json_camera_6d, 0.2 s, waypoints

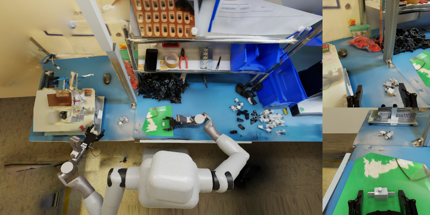R 25 123 1209, -93 16 32, -6 -94 32, 69. L -391 131 1018, 41 -75 53, 91 38 -16, 70. Camera 1203, -1 -32 -95
{"right": {"position": [0.025, 0.123, 1.209], "rotation": [-0.352, -0.285, -0.891, -0.056, -0.944, 0.324], "gripper": 0.069}, "left": {"position": [-0.391, 0.131, 1.018], "rotation": [0.084, -0.543, -0.836, 0.910, 0.384, -0.158], "gripper": 0.070}}

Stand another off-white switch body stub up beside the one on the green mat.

{"right": {"position": [0.025, 0.114, 1.184], "rotation": [-0.348, -0.277, -0.896, -0.060, -0.947, 0.316], "gripper": 0.070}, "left": {"position": [-0.391, 0.131, 1.018], "rotation": [0.084, -0.543, -0.836, 0.910, 0.384, -0.158], "gripper": 0.070}}
